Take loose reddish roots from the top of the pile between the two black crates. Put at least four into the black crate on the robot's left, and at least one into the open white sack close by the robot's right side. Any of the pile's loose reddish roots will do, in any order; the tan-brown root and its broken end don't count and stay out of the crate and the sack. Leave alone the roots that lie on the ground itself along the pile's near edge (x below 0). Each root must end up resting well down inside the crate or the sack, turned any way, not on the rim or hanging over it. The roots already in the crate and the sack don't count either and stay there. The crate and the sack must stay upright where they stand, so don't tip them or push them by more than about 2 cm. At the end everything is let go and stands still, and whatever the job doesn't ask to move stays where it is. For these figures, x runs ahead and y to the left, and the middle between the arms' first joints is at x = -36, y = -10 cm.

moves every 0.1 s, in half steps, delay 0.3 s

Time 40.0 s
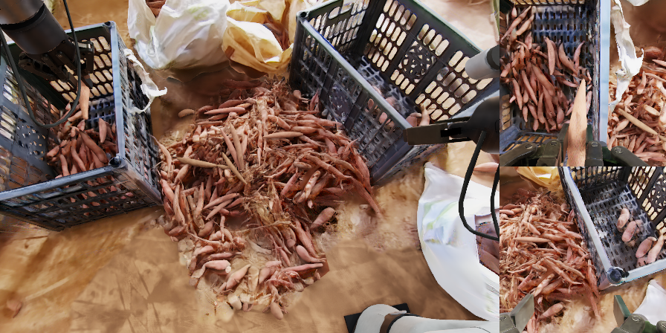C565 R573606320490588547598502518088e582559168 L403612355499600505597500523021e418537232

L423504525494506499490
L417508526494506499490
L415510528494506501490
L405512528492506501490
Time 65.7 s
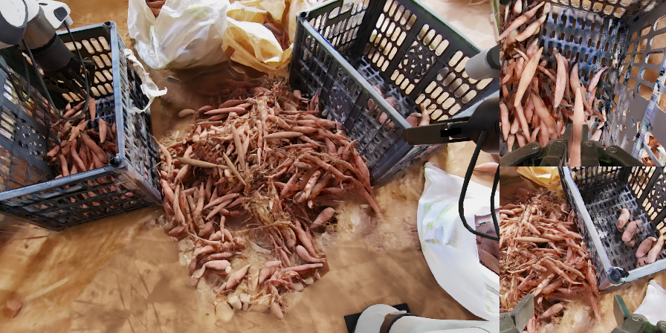C565 R573606320490588547598502518088e582559168 L384644374505600500590495543013e407557258

L480600541500502512490
L479610543500502512490
L480594539501502510490
L481600536501500510490
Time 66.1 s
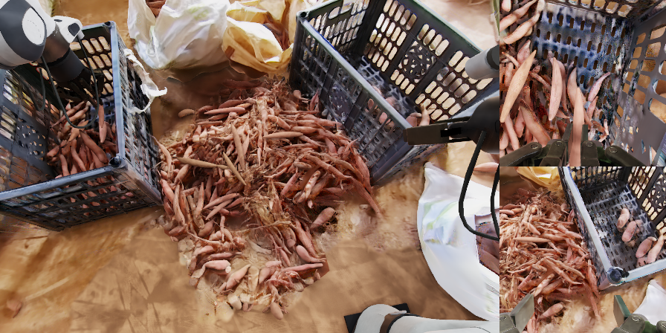C565 R573606320490588547598502518088e582559168 L384655377505600500590495543013e405562262

L481604534502502512490
L481606532502502512490
L484596528500502512490
L486588524500502512490
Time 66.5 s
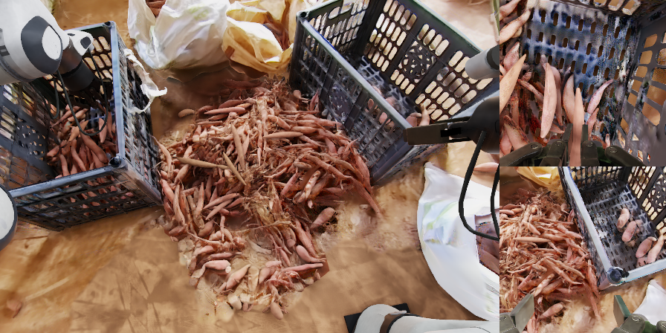C565 R573606320490588547598502518088e582559168 L383667380506600500590495544013e404568266

L484576524500502512490
L485568522502502512490
L485562520502502512490
L485556518500502512490
